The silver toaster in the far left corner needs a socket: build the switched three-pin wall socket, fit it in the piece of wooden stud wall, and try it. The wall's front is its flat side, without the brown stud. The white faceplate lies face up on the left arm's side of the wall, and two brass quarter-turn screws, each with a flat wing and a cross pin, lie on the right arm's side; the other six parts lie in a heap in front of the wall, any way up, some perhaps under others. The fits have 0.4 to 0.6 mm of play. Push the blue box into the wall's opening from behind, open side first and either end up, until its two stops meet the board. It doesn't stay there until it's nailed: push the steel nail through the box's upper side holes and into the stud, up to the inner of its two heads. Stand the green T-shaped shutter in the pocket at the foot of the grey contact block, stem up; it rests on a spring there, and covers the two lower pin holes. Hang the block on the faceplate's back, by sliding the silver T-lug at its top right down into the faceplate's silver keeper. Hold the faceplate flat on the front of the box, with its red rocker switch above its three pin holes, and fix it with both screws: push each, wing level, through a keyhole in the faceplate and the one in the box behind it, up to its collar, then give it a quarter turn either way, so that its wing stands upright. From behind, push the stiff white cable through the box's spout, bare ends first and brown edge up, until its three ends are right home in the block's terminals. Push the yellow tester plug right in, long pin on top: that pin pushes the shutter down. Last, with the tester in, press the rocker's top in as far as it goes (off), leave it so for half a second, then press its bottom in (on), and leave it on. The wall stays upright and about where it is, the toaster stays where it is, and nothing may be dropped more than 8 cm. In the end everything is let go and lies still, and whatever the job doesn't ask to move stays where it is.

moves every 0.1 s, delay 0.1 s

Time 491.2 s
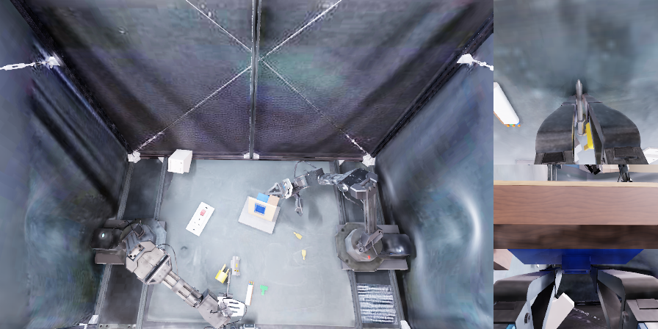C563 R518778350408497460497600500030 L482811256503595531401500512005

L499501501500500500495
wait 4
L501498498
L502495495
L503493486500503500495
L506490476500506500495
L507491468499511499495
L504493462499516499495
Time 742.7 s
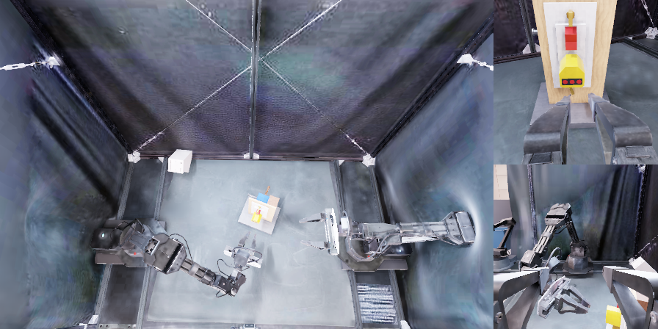C563 R546732304400496500500501400058 L508783314538508592593498462017

L506529528507500500500
L504517524504499501500
L502508515
L501507510
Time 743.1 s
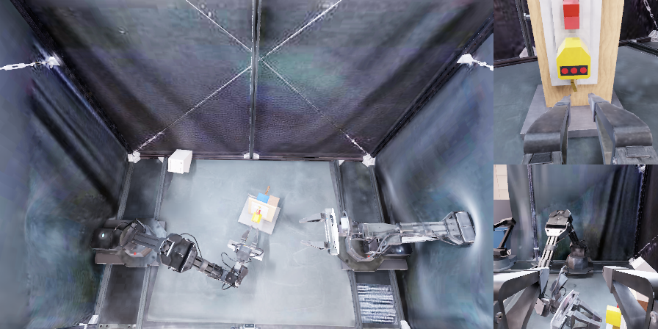C563 R546732304400496500500501400058 L510790322538500592592500462017

L500507506
L499506505
L499507505
L499506505
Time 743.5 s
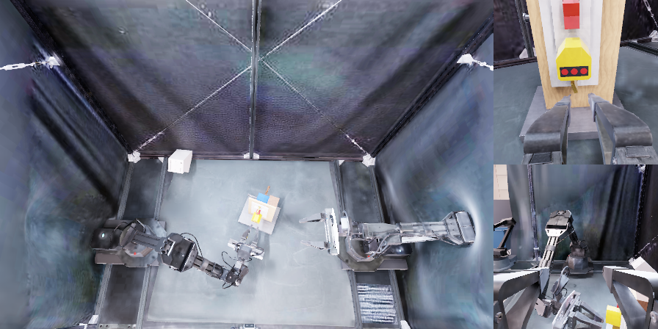C563 R546732304400496500500501400058 L510791322538500592592500462017

L499505505
L499503504
L500502502
hold
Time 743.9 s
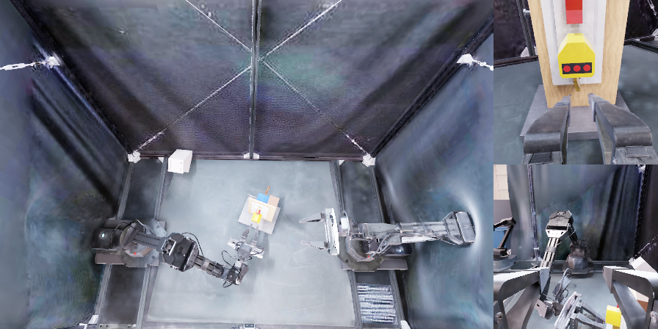C563 R546732304400496500500501400058 L510792324538500593593500462017

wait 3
L501499503
L502499507500501501500
L504499512500501502500
L505499516500501503500
L504499515
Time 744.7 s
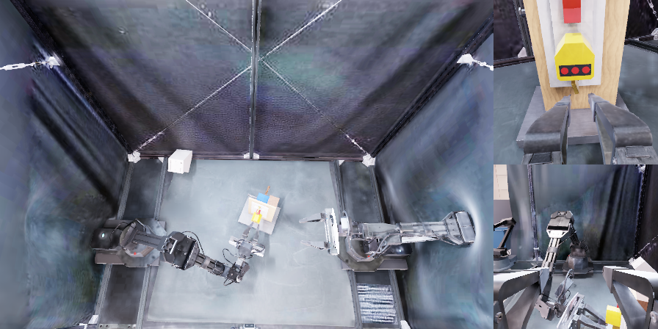C563 R546732304400496500500501400058 L512793326539500592592501461017

L503498512
L501497508
L501497505
L500497503
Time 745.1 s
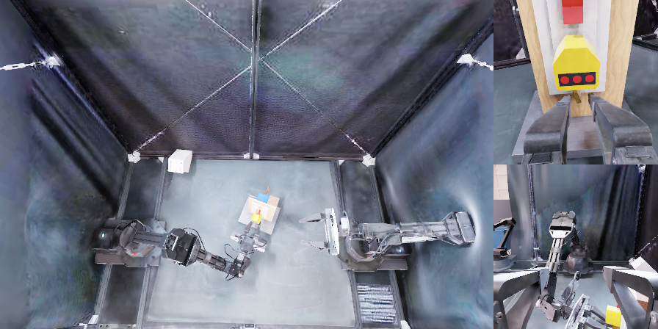C563 R546732304400496500500501400058 L513793330539501592592502461017

L500497501
L499497501
L499497501
L499497501501500501482
